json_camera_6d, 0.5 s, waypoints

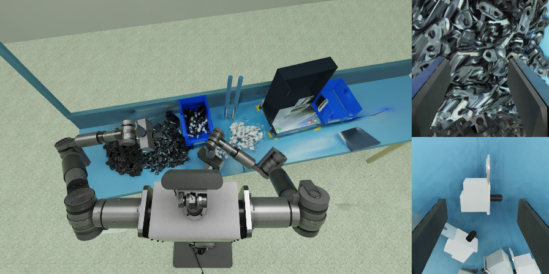R 27 175 1369, 1 45 89, -82 -51 27, 44. L -282 22 1255, 18 26 95, 19 94 -29, 35. Camera 1332, -1 -45 -89
{"right": {"position": [0.027, 0.175, 1.369], "rotation": [-0.579, 0.730, -0.363, -0.815, -0.513, 0.268], "gripper": 0.044}, "left": {"position": [-0.282, 0.022, 1.255], "rotation": [0.966, -0.230, -0.121, 0.186, 0.938, -0.294], "gripper": 0.035}}

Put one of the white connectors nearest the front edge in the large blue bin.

{"right": {"position": [0.026, 0.185, 1.382], "rotation": [-0.583, 0.723, -0.372, -0.813, -0.517, 0.268], "gripper": 0.043}, "left": {"position": [-0.284, 0.021, 1.255], "rotation": [0.965, -0.232, -0.121, 0.190, 0.939, -0.287], "gripper": 0.036}}
